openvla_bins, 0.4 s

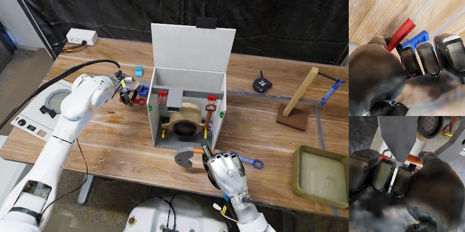R 90 109 757, -46 -38 80, -2 91 41, 12, tips 7 -146 239, 7 -166 238, 13 -140 144, 30 -147 140, 45 -146 123. L -165 -60 983, -3 54 84, 7 -84 54, 15, tips -36 147 235, -38 172 236, -17 145 148, 0 152 138, 18 158 127. Camera 887, 0 -54 -84

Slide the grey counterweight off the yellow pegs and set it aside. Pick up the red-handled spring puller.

199 125 103 127 140 151 0 128 128 128 128 128 128 128 128 128 128 128 128 128 128 128 128 128 128 128 128 128 0 128 128 128 128 128 128 128 128 128 128 128 128 128 128 128
